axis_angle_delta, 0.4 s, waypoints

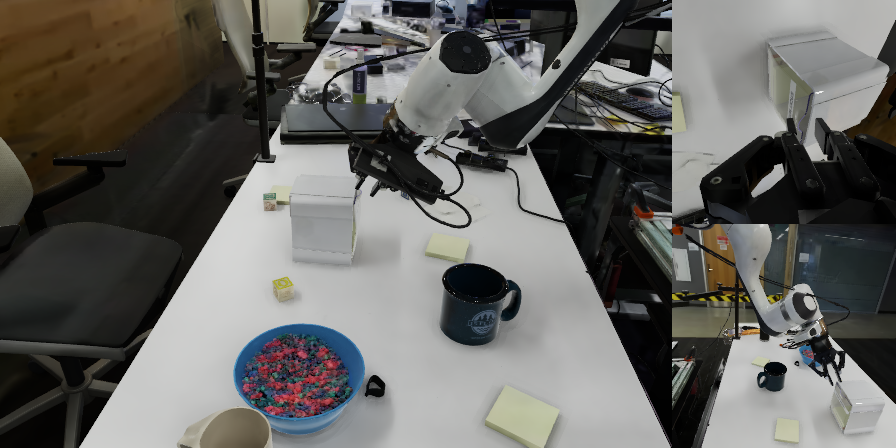R 632 -96 163, 36 -46 -81, 91 -2 42, 26. Camera 611 794 602, 8 -86 -51, -100 -9 0

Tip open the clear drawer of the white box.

position: -0.8 -0.6 -1.0; rotation: -0.94 -0.33 -0.09 0.3; gripper: 2.6
